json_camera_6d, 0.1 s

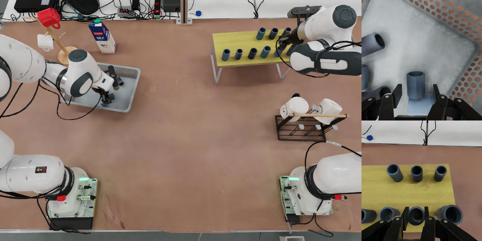R 472 -353 976, 0 -15 99, 100 -7 -1, 30. L -386 -124 1144, 1 35 94, 33 88 -34, 57. Camera 1046, -1 -36 -93
{"right": {"position": [0.472, -0.353, 0.976], "rotation": [-0.073, -0.985, -0.153, 0.997, -0.073, -0.007], "gripper": 0.030}, "left": {"position": [-0.386, -0.124, 1.144], "rotation": [0.944, -0.312, 0.104, 0.329, 0.882, -0.339], "gripper": 0.057}}

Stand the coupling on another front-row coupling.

{"right": {"position": [0.470, -0.352, 0.981], "rotation": [-0.074, -0.984, -0.161, 0.997, -0.075, -0.003], "gripper": 0.000}, "left": {"position": [-0.383, -0.123, 1.154], "rotation": [0.942, -0.317, 0.112, 0.336, 0.878, -0.340], "gripper": 0.057}}
